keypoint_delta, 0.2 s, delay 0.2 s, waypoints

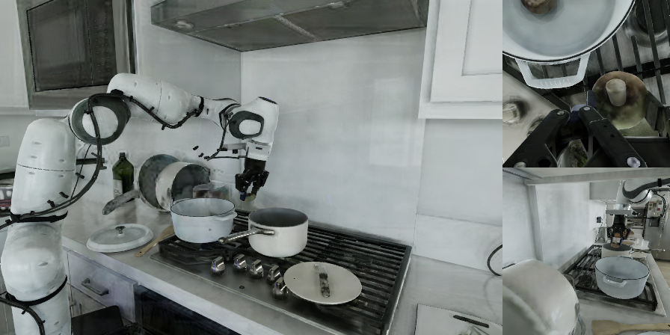R -10 282 1033, -20 96 21, 73 0 69, 47. Camera 489, 0 17 99, 100 0 0

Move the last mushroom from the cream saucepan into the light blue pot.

R435501521520506489488497503
